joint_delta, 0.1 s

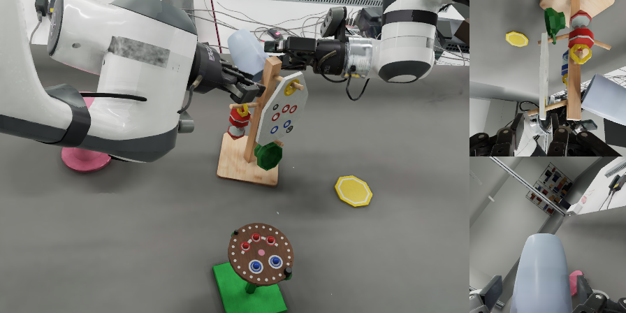R joints 40 24 -14 -111 117 120 -84, 580 -27 302, 20 97 -14, 58 -24 -78, 85. L joints -27 -6 -22 -131 -110 163 -69, 418 33 352, 34 -80 -49, 89 44 -10, 34. Camera -116 197 787, 63 -19 -75, -13 -98 14

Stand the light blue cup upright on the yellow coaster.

R500500500500500500500501 L500494500496504498494501
